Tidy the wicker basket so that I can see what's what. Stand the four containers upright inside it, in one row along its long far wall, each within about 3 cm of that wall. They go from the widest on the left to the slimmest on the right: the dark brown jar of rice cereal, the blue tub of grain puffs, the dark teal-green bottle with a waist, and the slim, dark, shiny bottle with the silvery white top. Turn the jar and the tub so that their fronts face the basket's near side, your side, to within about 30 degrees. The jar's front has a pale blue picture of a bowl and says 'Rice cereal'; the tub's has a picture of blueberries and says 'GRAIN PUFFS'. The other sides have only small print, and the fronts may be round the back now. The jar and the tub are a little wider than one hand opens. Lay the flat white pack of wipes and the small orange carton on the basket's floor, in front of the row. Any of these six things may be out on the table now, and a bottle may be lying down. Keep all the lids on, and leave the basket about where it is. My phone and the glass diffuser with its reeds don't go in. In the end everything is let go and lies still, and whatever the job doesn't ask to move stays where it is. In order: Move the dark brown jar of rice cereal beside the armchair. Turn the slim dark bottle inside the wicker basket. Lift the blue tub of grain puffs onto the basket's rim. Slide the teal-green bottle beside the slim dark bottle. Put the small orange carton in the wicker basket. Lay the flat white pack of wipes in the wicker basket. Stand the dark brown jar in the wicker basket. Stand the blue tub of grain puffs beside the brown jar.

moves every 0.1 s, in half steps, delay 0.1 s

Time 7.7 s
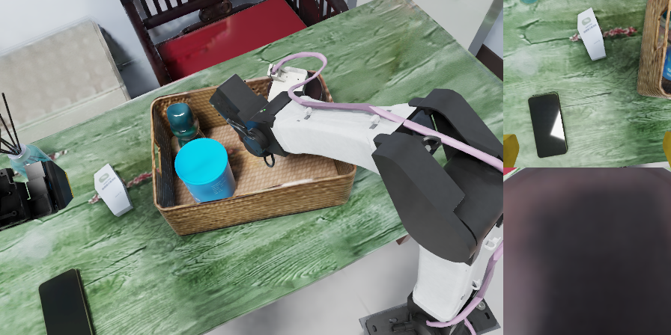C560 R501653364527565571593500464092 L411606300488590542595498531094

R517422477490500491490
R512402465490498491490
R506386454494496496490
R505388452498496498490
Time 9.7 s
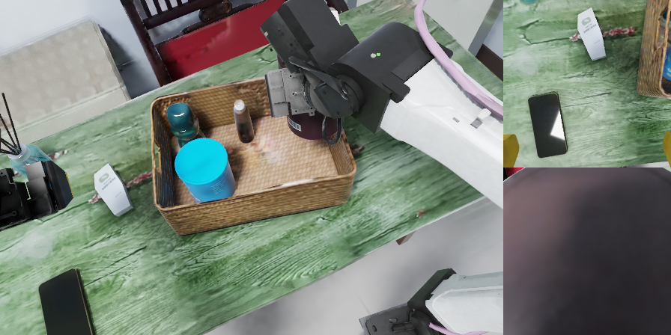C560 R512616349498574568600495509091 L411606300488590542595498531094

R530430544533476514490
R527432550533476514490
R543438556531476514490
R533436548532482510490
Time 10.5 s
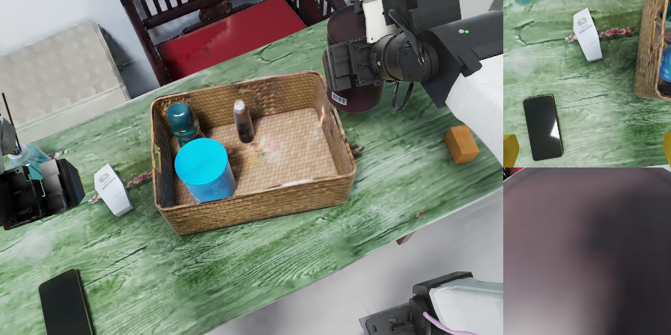C560 R532615361487570570598498520091 L415609302487590542595499531094

R513458563528472505490 L524496543526478509500
R508460569530466506490 L531502548526480509500
R516464579530462508490 L551512551526482509500
R512450567532470506490 L534502542524484507500
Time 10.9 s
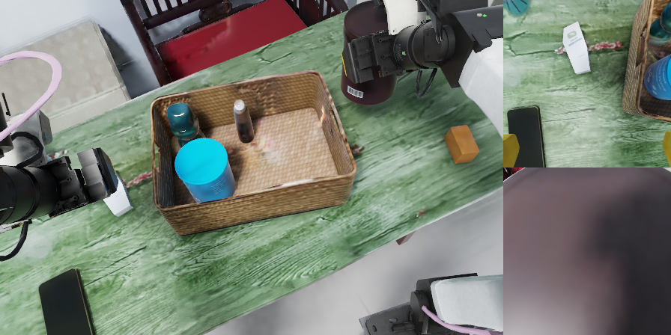C560 R540621368481571567596499527091 L424612308482586548594501535094

R498446566534464504490 L530500542526480507500
R490442568536460506490 L534500544528480507500
R492450578534456506490 L553506549528484507500
R495448562532466506490 L536500540524486505500
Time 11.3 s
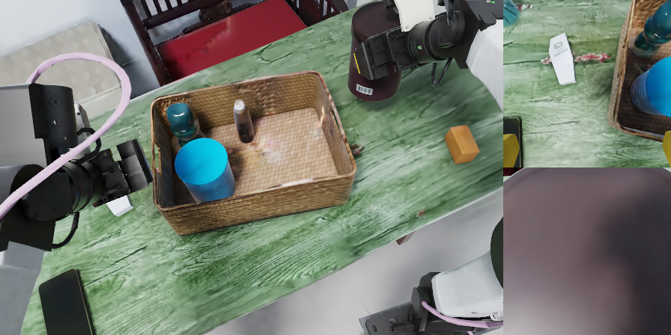C560 R544626376473572564592501538091 L433616314477581554593501537094

R491456556530464504490 L530500542524482507500
R483458553530460506490 L538506546524482507500
R485464561528456507490 L555520551524484509500
R485460547526466507490 L538516540518486507500
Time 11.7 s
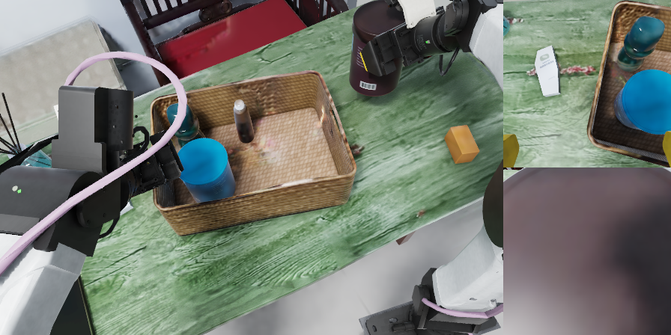C560 R547631383464571560587501550091 L442617319473576560592501539094

R484468541524464507490 L532512542520484507500
R478470539524460507490 L538508544522482509500
R479476549522456509490 L553516549523484511500
R479490547519454511490 L565524550521486513500
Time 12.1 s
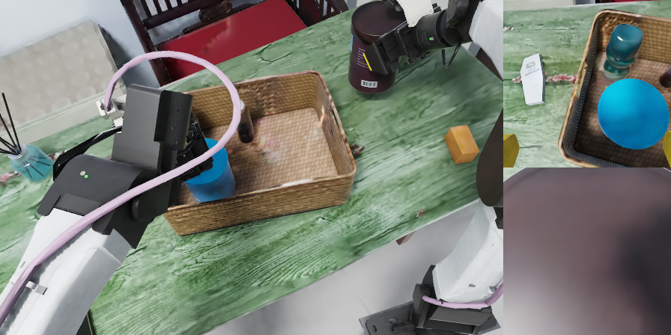C560 R548636389456571556580501561091 L450621325469571564591503541094

R480496541515454511490 L559522549523482513500
R476498535513454513490 L555516551523480513500
R474494535515456513490 L557510553527482511500
R474494535515458515490 L559502557530482510500
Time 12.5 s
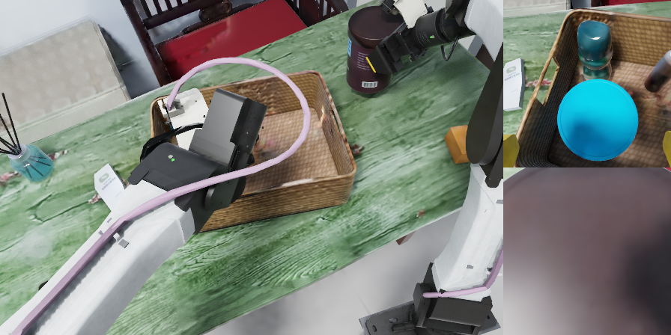C560 R549645397448571547568502573091 L463629331462565566590508543094

R474494535515460515490 L561496557532484510500
R475480523515468515490 L542488544528486505500
R475480513513476515490 L540498542528488503500
R476480507513482517490 L542506544528490501500
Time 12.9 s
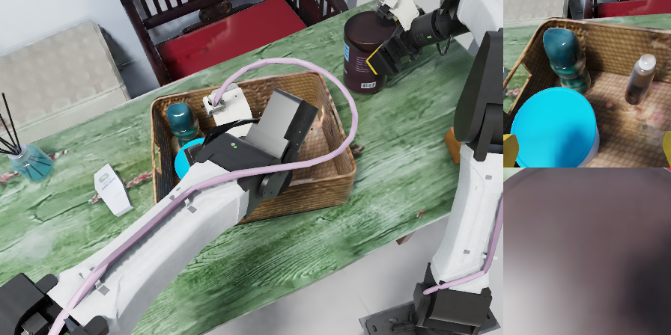C560 R549652403442571541558501581091 L472632338458558569588509546094

R475482513513486517490 L551514549528492501500
R477482515513488517490 L546514543524494501500
R479486511511490515490 L534510536522494499500
R482488507507492512490 L526504531522494499500
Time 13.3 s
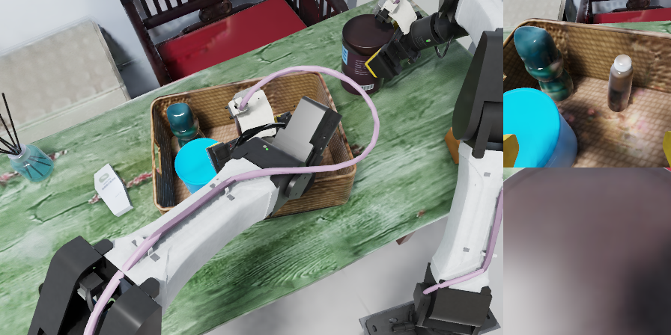C560 R548655403438568539554501584091 L480638343456552573587507548094

R482492503505494510490 L525504527520496499500
R484494501505494510490 L523508523516496499500
R484496501503494510490 L519508519514496499500
R484498499503496510490 L513506517512496501500
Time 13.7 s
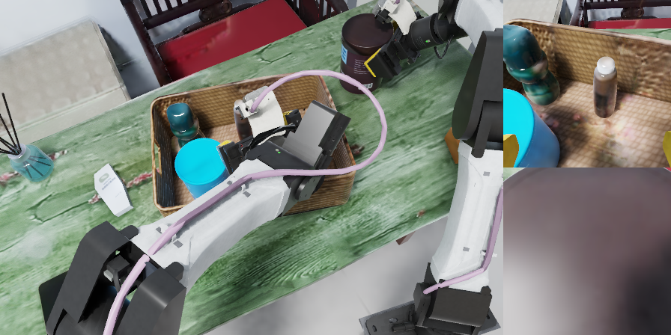C560 R548655404438567540553500585091 L483641346456548576587504548094

R484500499501496510490 L511506515512496501500
R484502497501496510490 L511506513510496501500
R484502495500496508490 L511508511510498503500
R484504495500496508490 L511510511508498502500
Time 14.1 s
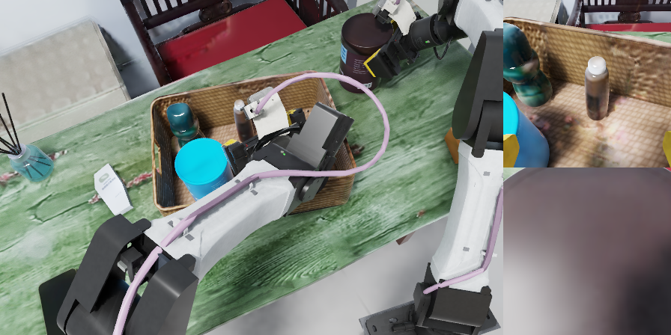C560 R548655404437566540553499585091 L485643348456546577587501549094

R484504495498496508490 L508506506506498502500
R484504493498496508490 L502506504504496504500
R486504493498496508490 L500504502504496504500
R484504493498496508490 L500502502504496504500
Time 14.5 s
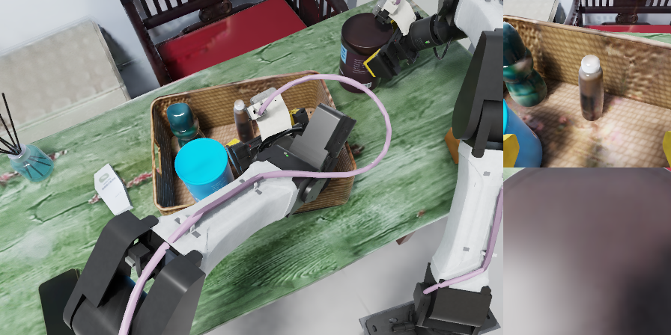C560 R548655404437566541553499585091 L486644349457545578587500548094

R484504493498496508490 L500500502504498504500
R486504493498496508490 L500500502504498504500
R490502495498498506490
R492502496
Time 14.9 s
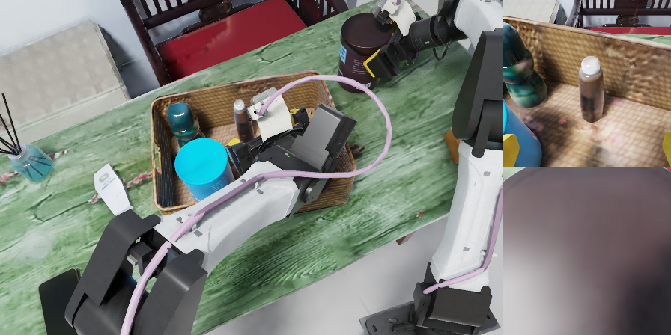C560 R548655404435565540553500585091 L486644349456544578587500549094

R494502496
R494500496
R496500496
R496500496
